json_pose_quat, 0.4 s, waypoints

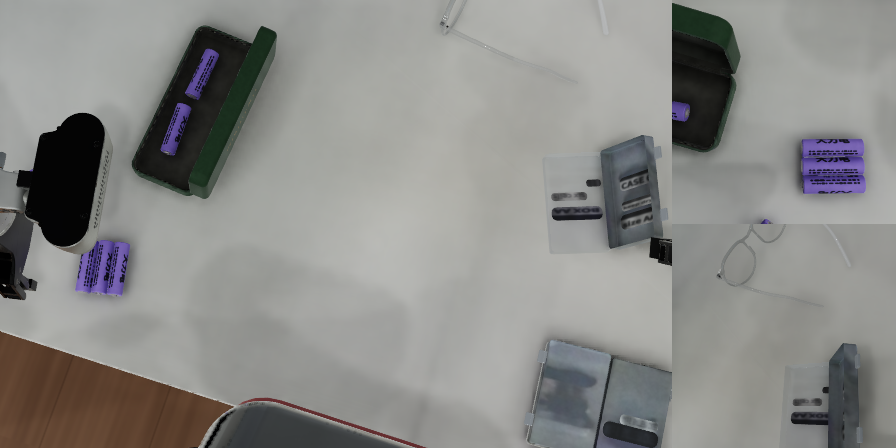R 366 -213 95, 17 51 -84, 35 -83 -44, 35. L 219 330 69, 0 0 -100, -99 -16 0, 58. Camera 96 16 1017, 22 6 -97, 28 -96 0
{"right": {"position": [0.366, -0.213, 0.095], "rotation": [0.250, -0.948, -0.149, -0.130], "gripper": 0.035}, "left": {"position": [0.219, 0.330, 0.069], "rotation": [0.002, 0.762, -0.647, -0.001], "gripper": 0.058}}

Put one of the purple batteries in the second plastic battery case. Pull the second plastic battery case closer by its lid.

{"right": {"position": [0.376, -0.219, 0.097], "rotation": [0.261, -0.951, -0.106, -0.131], "gripper": 0.034}, "left": {"rotation": [0.002, 0.762, -0.648, 0.000], "gripper": 0.059}}
